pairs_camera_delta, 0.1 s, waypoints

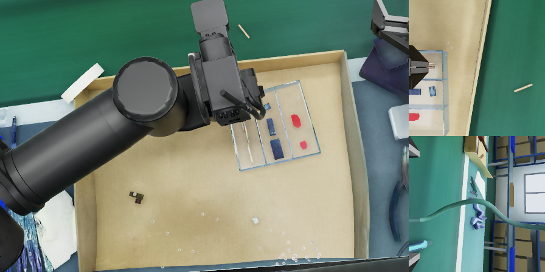R 301 -224 730, -19 -87 45, 95 -28 -13, 107. L 58 -44 816, 18 14 97, 96 -24 -15, 2. Camera 854, -18 -15 -97

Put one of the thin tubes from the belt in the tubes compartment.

L: position x=+1 y=+4 z=+3 rotation rx=-0.2 ry=-0.1 rz=-0.1 grip=-2
